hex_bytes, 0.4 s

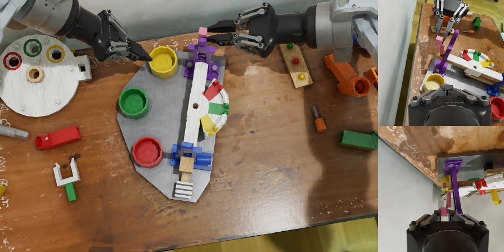R 16 747 342, -93 35 10, -14 -9 -99, 15. L -91 771 307, 64 76 -9, 15 -24 -96, 0. Camera 864, -2 97 23, 100 2 0

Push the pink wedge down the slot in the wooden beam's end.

84582C80082C7D97DAFFF800800800800800800FFF
